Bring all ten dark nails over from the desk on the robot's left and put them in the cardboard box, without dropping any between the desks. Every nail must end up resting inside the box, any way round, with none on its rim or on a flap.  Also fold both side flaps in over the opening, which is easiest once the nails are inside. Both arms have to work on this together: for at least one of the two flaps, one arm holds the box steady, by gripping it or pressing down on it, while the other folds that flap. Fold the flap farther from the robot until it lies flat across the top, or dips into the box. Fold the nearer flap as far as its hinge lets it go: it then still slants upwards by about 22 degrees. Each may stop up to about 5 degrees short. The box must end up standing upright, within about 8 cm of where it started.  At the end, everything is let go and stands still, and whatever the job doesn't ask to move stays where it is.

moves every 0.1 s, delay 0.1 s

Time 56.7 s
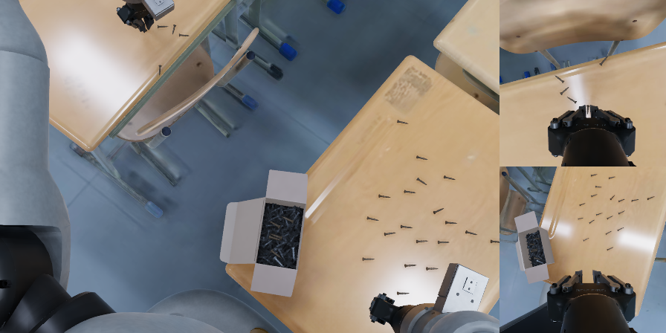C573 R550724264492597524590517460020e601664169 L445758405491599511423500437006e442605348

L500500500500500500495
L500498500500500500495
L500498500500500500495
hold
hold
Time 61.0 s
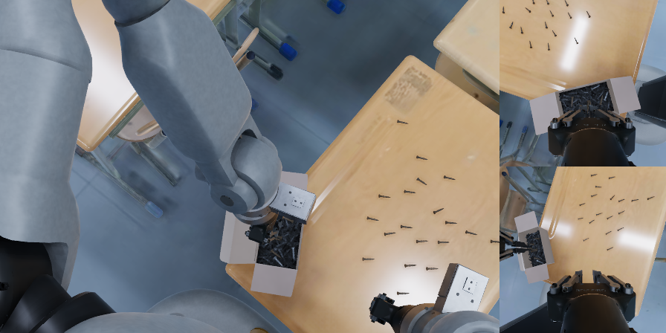C573 R550724264492597524590517460020e601664169 L512745296520598492464500407006e462599345

hold
L500499500500500500514
L500499500500500500509
L499492501500500500506
L498485503e498479494
L490479515499499501500e486469493
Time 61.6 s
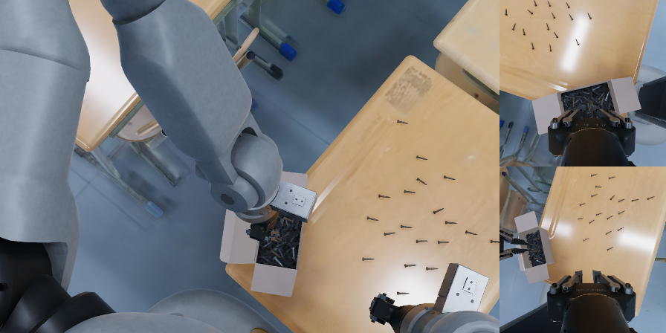C573 R550724264492597524590517460020e601664169 L513743296521597492464500407014e460596345

L483476527500498502500
L474483547501495502500
L467491557501494502500
L463498566501492504500
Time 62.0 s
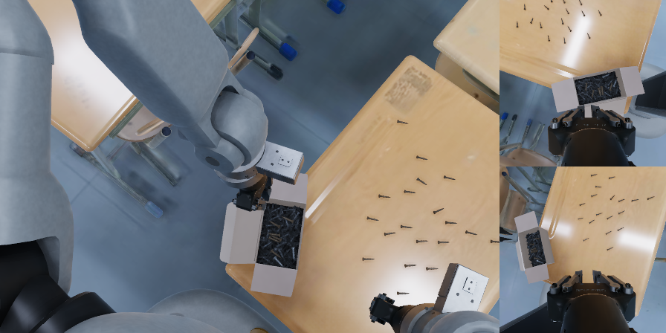C573 R550724264492597524590517460020e601664169 L505735310519598492468499405014e449585342

L465499567501492504500e469487493
L465500569502491503500
L465501569502491503500
L465501568501490503500
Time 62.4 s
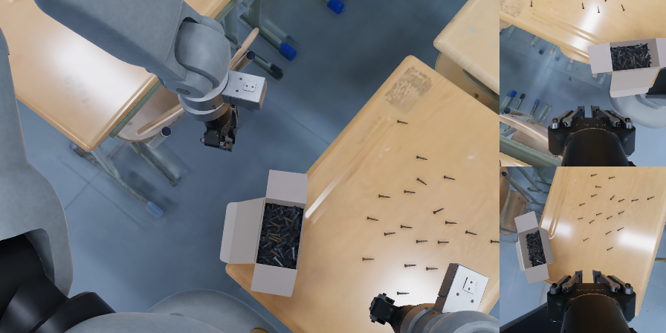C573 R550724264492597524590517460020e601664169 L490735335515599494478498402014e435581339

L465500570502490503500
L464501570502491504500
L465501569502491504500
L464501570502491504500e491514505
